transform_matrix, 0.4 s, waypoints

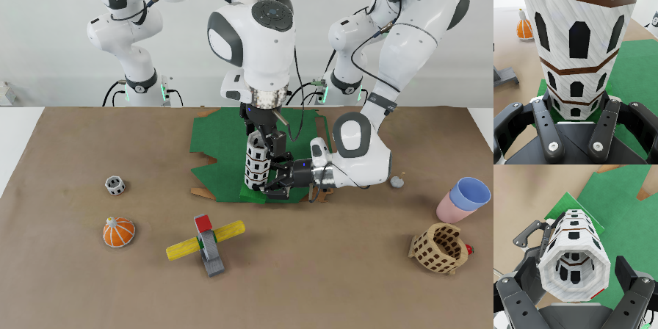R 537 25 244, 0 0 -100, -85 -53 0, 87. L 541 23 105, -17 -89 -42, -98 19 1, 64. Camera 1045 -31 878, -58 3 -81, 2 100 2
right matrix: 0.528 -0.849 -0.003 0.537 -0.849 -0.528 -0.001 0.025 -0.001 0.003 -1.000 0.244; gripper: 0.087
left matrix: -0.074 -0.982 -0.171 0.541 -0.413 0.186 -0.891 0.023 0.908 0.005 -0.420 0.105; gripper: 0.064

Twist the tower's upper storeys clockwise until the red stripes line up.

right matrix: 0.545 -0.838 0.040 0.537 -0.839 -0.544 0.027 0.022 -0.001 -0.048 -0.999 0.289
left matrix: -0.072 -0.982 -0.173 0.541 -0.413 0.188 -0.891 0.023 0.908 0.007 -0.419 0.105; gripper: 0.024
